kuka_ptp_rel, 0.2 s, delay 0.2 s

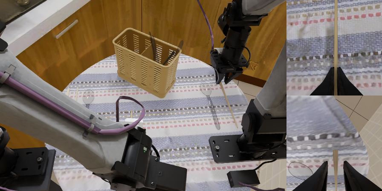R joints -2 103 53 -49 0 -2, 247 -319 20, -15 0 -99, -1 -100 0, 24. L joints -105 112 65 -51 -27 -101, -3 4 35, 48 1 -88, -9 -99 -6, 4. Camera -191 -21 553, 59 -4 -80, -7 -100 0

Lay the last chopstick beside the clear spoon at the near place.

R: PTP_REL {A1 6.24, A2 -7.53, A3 -3.53, A4 -2.60, A5 -2.84, A6 22.63}
R: GRIP(36.3)
L: PTP_REL {A1 6.55, A2 -3.48, A3 -3.83, A4 9.14, A5 4.93, A6 21.20}
L: GRIP(0.0)
